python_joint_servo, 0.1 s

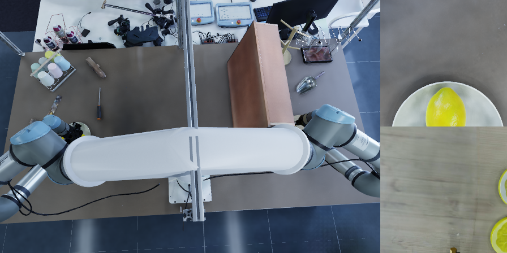R joints 51 -118 95 -27 116 -137, 316 -723 48, 17 3 -98, -18 98 0, 7. L joints -54 -61 -108 -133 -125 74, 294 688 103, 0 0 -100, -86 51 0, 87. Camera -170 -5 1633, 31 -1 -95, -6 -100 0
right.servo_j([0.889, -2.053, 1.660, -0.466, 2.016, -2.396])
right.gripper.move(0.007)
left.servo_j([-0.937, -1.068, -1.892, -2.316, -2.180, 1.283])
left.gripper.move(0.087)

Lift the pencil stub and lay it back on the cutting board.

right.servo_j([0.939, -2.079, 1.718, -0.519, 2.049, -2.439])
right.gripper.move(0.000)
left.gripper.move(0.086)
